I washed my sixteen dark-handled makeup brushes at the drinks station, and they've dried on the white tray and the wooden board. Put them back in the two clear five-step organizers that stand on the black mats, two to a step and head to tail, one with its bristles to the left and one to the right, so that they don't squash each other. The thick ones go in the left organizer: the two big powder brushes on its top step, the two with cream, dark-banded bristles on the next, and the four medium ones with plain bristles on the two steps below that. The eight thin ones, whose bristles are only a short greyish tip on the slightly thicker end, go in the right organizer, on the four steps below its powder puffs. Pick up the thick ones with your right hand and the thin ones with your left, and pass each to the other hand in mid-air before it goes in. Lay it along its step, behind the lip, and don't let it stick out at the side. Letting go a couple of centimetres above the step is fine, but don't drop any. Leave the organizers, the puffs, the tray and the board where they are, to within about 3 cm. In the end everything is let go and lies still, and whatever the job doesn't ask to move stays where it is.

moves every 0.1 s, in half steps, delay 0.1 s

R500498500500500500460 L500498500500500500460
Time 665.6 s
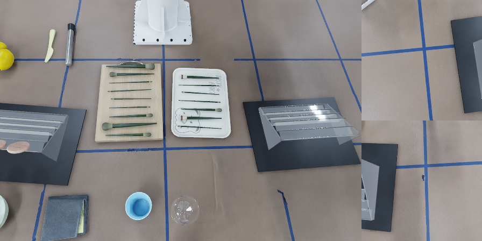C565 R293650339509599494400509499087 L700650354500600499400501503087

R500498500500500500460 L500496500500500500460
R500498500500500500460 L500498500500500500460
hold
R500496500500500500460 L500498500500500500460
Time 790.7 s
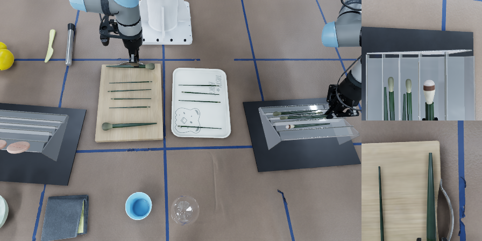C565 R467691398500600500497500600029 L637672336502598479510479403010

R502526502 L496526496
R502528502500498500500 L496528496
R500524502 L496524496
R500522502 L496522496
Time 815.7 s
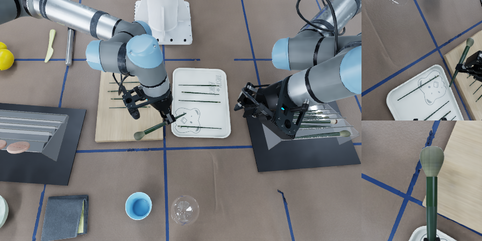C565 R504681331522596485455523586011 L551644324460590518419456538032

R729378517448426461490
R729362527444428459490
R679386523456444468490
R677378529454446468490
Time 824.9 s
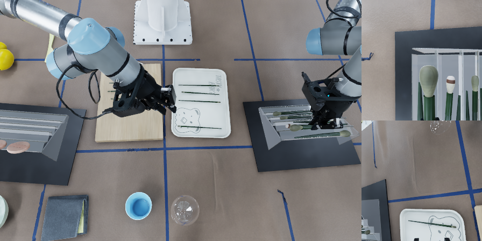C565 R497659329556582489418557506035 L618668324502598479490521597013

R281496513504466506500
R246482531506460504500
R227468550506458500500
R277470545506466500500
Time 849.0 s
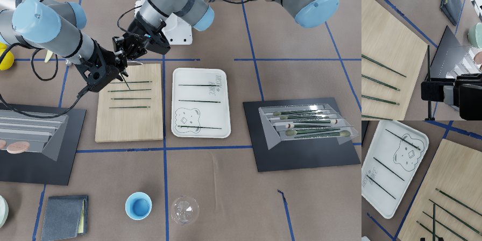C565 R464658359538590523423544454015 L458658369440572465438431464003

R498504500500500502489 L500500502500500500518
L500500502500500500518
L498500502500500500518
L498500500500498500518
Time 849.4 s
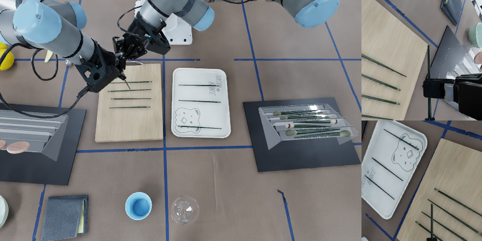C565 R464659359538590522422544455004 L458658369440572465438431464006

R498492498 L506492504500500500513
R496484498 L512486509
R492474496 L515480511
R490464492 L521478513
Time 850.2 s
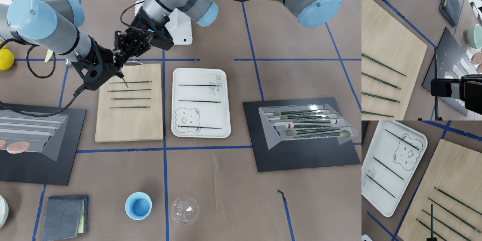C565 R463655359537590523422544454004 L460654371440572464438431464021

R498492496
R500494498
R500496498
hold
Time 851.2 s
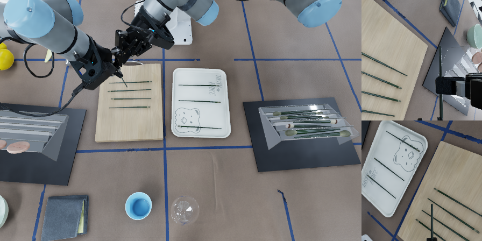C565 R462655358537590522423543453004 L461654371440572464438431464021

R393610481455472514496
R361628475445462517497
R333638470437456525496
R307636468430448531496
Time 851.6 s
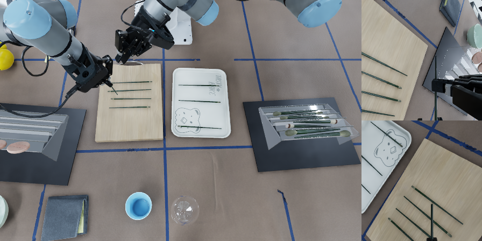C565 R450667355531595509427530439004 L461654371440572465438431464021

R287624467426442536496
R275606467424438542496
R269580468424434548497
R271554471425434552497
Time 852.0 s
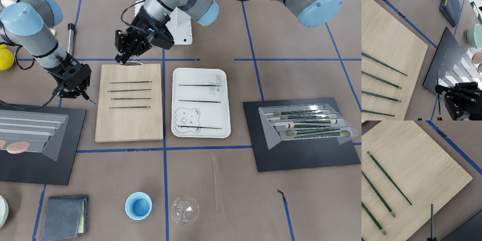C565 R426682351519597485441499419004 L461654371441572465438431464021

R279528475431436555497
R293504478435442555496
R313486481443448551496
R339474484452454548497
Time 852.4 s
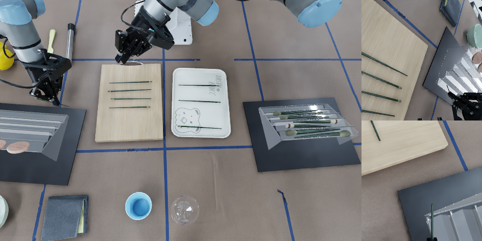C565 R399687347505591460468463413004 L461654371441572465438431464021

R370470490460462540497
R406474493472472531497
R440482497481482521497
R464490500489490511497
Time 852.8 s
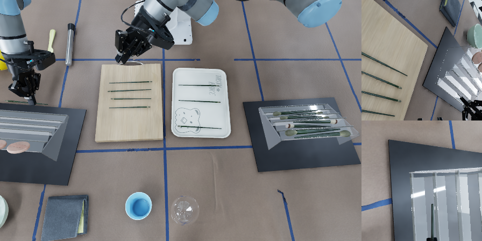C565 R383684345498583444490444417004 L461654371440572465438431464021

R482496501496496506497
R490498502
R494500502
R496502502
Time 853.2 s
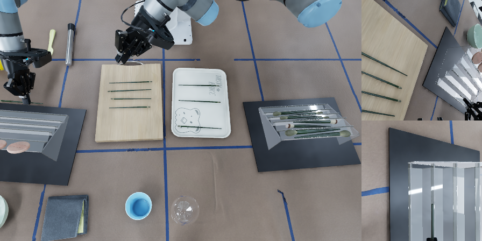C565 R380683345497581442495441419004 L461654371440572465438431464021

R496502502
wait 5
R494516494
R483542481500498500497
R477554475
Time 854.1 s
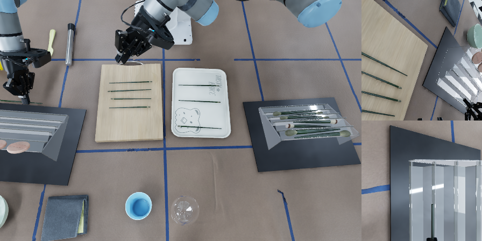C565 R379683345497581442495442419004 L461654371440572465438431464021

R481546475
R487532481
R493518488
R498508492
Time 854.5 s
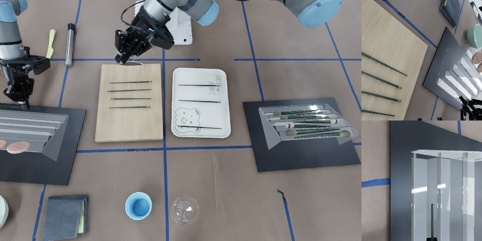C565 R377689343497581442496442419003 L461654371440572465438431464021

R500502494
R502500496
hold
hold
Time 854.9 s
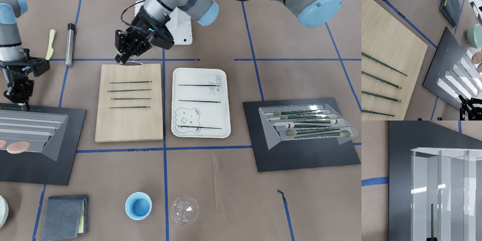C565 R376690342497581442496442419003 L461654371440572465438431464021

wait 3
L506506498504498500500
L520522499510492497500
L544546500522482491500
L574576504535470486500
L606602507547458480500
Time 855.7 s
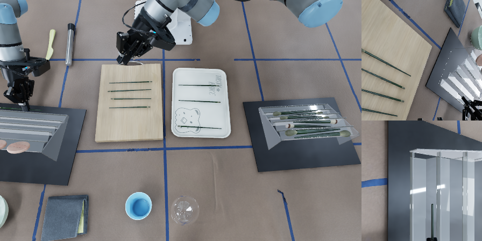C565 R377690342497581442496442419003 L463656371442574466438433459021

L636620511555446475500
L663632516564432469500
L687636521566422463500
L703632528566412461500
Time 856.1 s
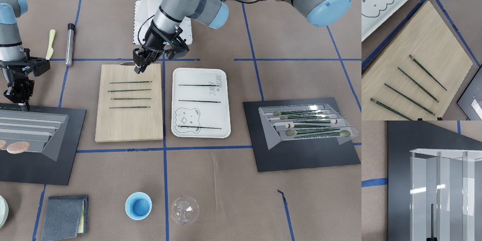C565 R377690342497581442496442419003 L477670372457586473444451434021

L711622535562408459500
L710608539558406457500
L700592540550408458500
L682574539542416462500
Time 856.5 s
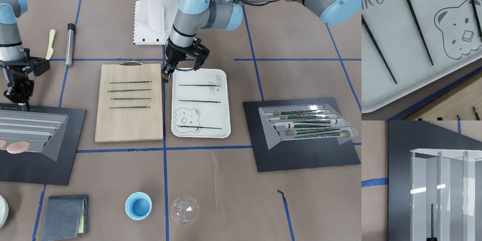C565 R377690342497581442496442419003 L502685376480597486468480407021

L652554536534428468500
L615538528523446475500
L575522518515466483500
L544512510508480490500
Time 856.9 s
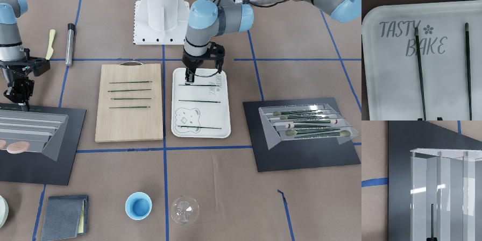C565 R377690342497581442496442419003 L520693380496600497496497400021

L524506505504490494500
L512504503502496496500
L508502502
L504502500
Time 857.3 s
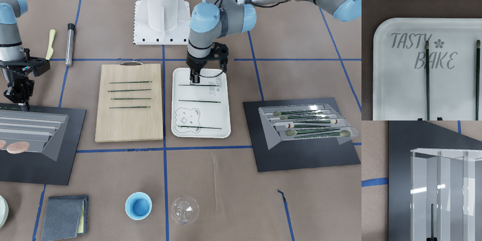C565 R377690342497581442496442419003 L524694381500600500502500400021

hold
hold
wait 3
R500510496 L500512500500500502493
R500518494 L500522500500500502493
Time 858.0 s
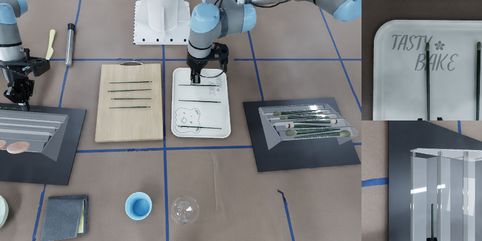C565 R377690342497581442496442419003 L525694381501600500503500400021

R500518494 L500522500500500502493
R500524492 L502528500
R500526490 L502532502
R502524492 L502530504
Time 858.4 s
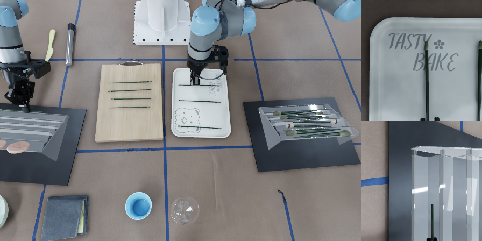C565 R376692341497581442496442419003 L525696381500600500503500400014

R502522492 L502526504
R502518494 L502522502
R502512496 L502514502
R502508498 L502510502
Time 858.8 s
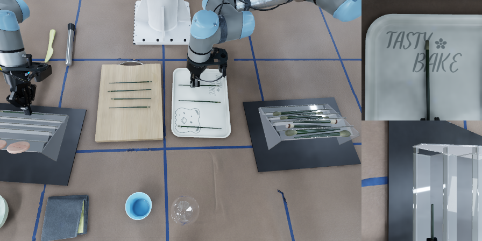C565 R376695341497581442496442419003 L525699381500600500503500400014

R502504498500500500514 L500506502
R502502500500500500506 L500504504
R502500500500500500506 L500504504500500500486
R502500500500500500506 L502502504500500500486
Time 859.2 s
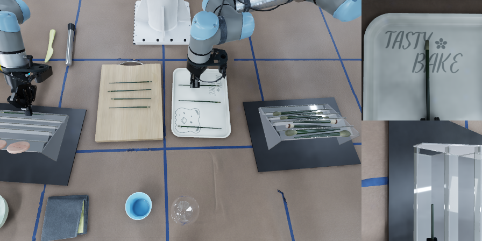C565 R377695340497581442496442419006 L525700381500600500503500400014

R500494502 L502502502500500500486
R500488504
R500482506 L500500500500500500492
R498482506
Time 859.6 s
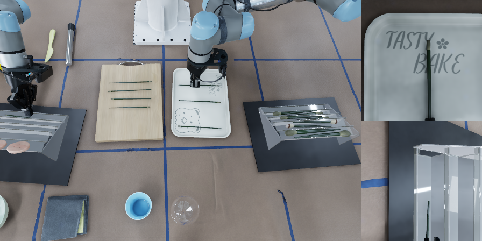C565 R377695340497581442496442419009 L525700381500600500503500400003

R498476508 L500488500
R498472510 L500476500
R497466512 L500468500
R497462512 L500460498
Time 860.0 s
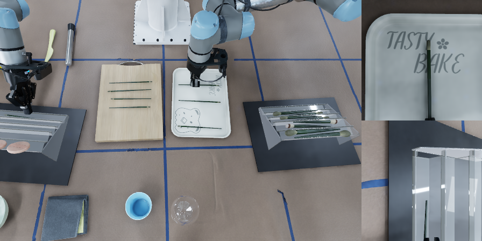C565 R377693341497581442496442419009 L525700381500600500503500400003

R498468510500500500522 L500464496
R498472508500500500522 L500470496
R496482506500500500523 L500480498
R496488504500500500522 L500486498
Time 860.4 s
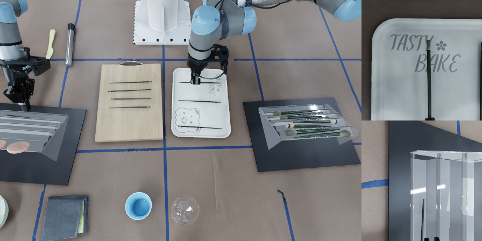C565 R377689343497581442495442419014 L525696381500600500503500400003

R496492502500500502513 L500492498
R496494500 L500494498
R496496500 L500496496
R498498500 L500498496
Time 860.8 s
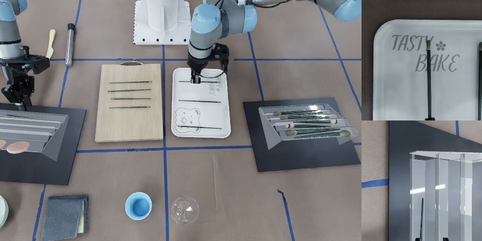C565 R377688343497581442496442419032 L525695381500600500503500400003

hold
hold
hold
hold
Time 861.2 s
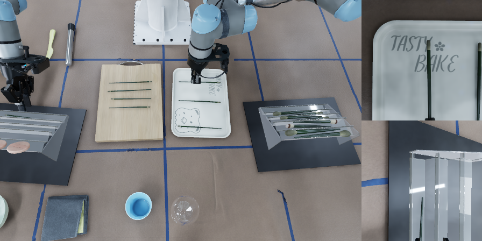C565 R377688343497581442496442419032 L525694381500600500503500400003

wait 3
R506502500502502498500
R520506499506506492500
R544512498513512487500
R572518496523520479500
R602518493531530472500
R633512493542538466500
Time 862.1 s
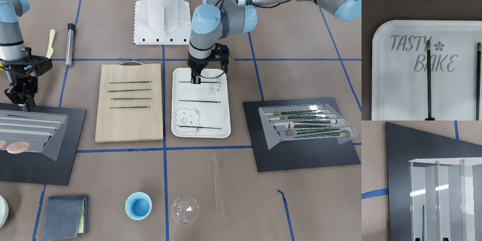C565 R381689343498584446490446417032 L525694381500600500503500400003

R661500492550546460500
R683478491556552457500
R701452492562558455500
R715422495566562455500
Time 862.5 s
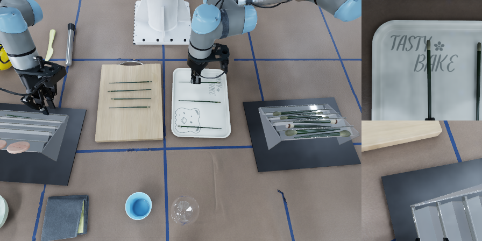C565 R399689342504593463467466412032 L525694381500600500503500400003

R720390497570564455500
R722360501572564458500
R668382500556548469500
R664362504556546471500
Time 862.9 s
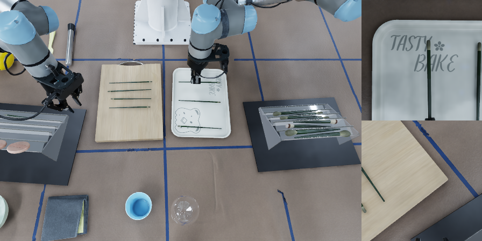C565 R425679341516598488442499419032 L525694381500600500503500400003

R656346506555544473500
R658328510557544475500
R652318512555542475500
R638322513551538479500
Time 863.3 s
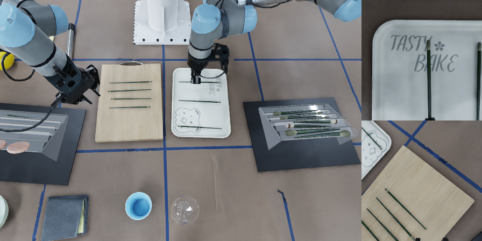C565 R445661342527596507429524434032 L525694381500600500503500400003

R612344512543532482500
R582380510533524488500
R552420507522516493500
R530454503512508497500
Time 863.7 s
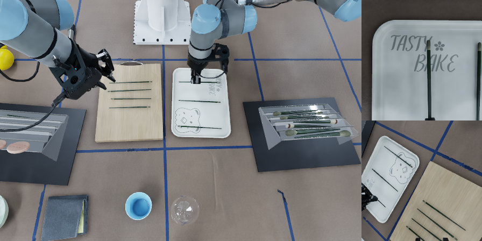C565 R459643344536591520423541450032 L525694381500600500503500400003

R516476501506504498500
R508488500
R504494498
R502496498
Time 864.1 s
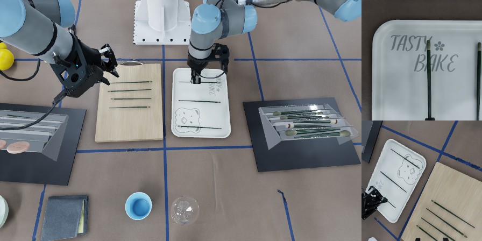C565 R461639344538590522423544454032 L525694381500600500503500400003

hold
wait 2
L492496498498502502497
L471486487496512506497
L435472473489526513497
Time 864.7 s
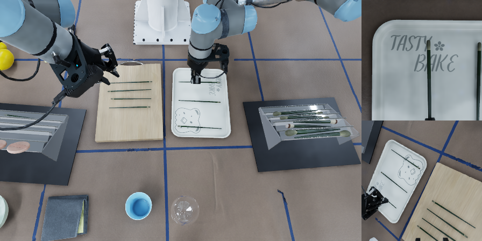C565 R462638344538590522423544454032 L525694381500600500502500400003

L394452455481544523497
L355430439472560531497
L322406425462572536497
L298380418454582540497
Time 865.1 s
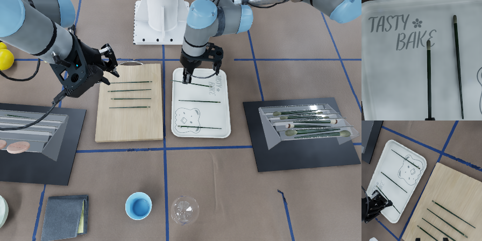C565 R462638344538590522423544454032 L514689376491599494487493401003

L282356413444588541497
L331382432454568532497
L329366433450568532497
L331354438446568529498
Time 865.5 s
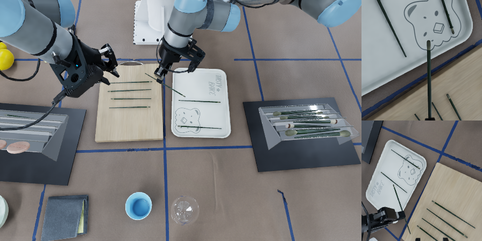C565 R462638344538590522423544454032 L490675367471594481458470414003

L327338437438570529497
L331330442436568529497
L348336448439560525497
L376354458445548521497
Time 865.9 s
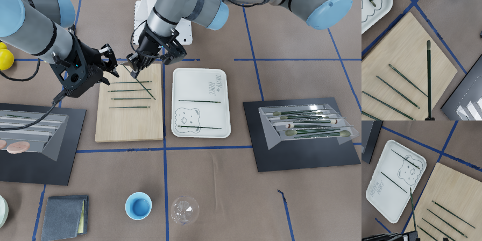C565 R461638344538590522423544454032 L470657360453583471442446439003

L409388469459534516497
L443426479471522511497
L467456486484512505497
L482476491492506502497
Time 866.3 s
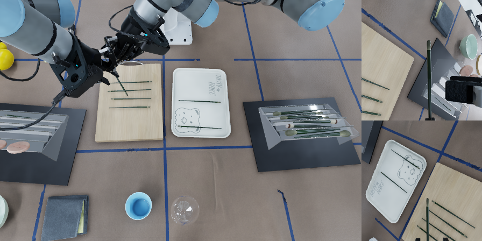C565 R461638344538590522423544454032 L457642356442573466438432460003

L492488494
L496494496
L498498496
hold
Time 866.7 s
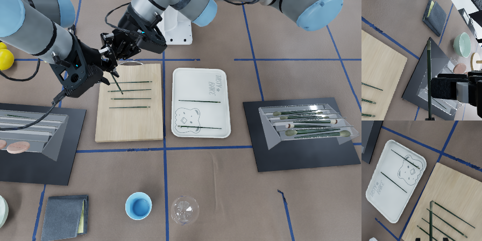C565 R461638344538590522423544454032 L456640355440572465438431463003

hold
hold
hold
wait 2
R502506504500500500488
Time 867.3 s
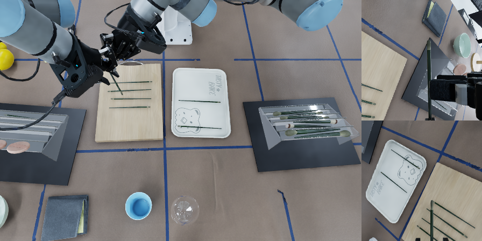C565 R461638344538590522423544454031 L456640355441572465438431463003

R504512508500500500488
R504512508500500500488
R504514508
R504514508500500500495
